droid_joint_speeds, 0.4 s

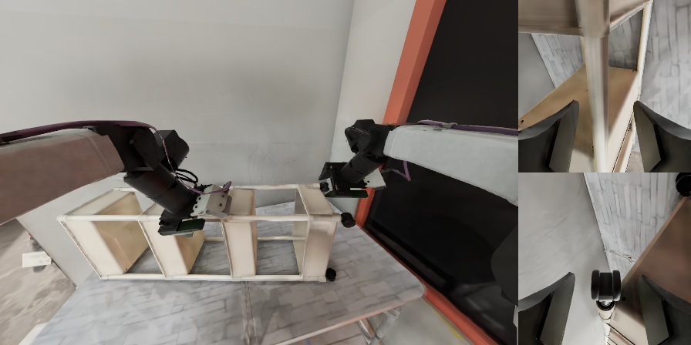R joints 1 107 107 -54 -6 90, 481 -171 253, 59 12 -80, -80 -1 -60, 67. L joints 0 79 84 -73 15 89, 303 218 244, 37 -26 -89, -92 -1 -38, 58. Camera 19 11 506, 92 10 -39, 8 -100 -4

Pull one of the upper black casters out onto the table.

[0.01, 0.00, 0.00, 0.00, 0.00, 0.00, 0.24, 0.01, 0.01, 0.01, -0.01, 0.00, -0.01, 0.35]
